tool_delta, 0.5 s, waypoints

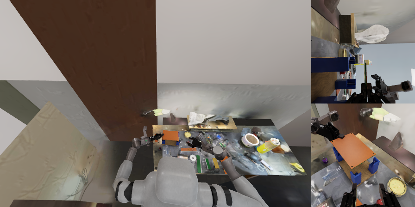R 284 1036 458, -63 51 58, 67 -1 74, 44. L 60 1081 538, 94 -1 34, 0 -100 -1, 3. Camera 1197, -1 76 65, 100 1 0

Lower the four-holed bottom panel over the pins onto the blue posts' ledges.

R500500500500500500499 L504478507500500500497
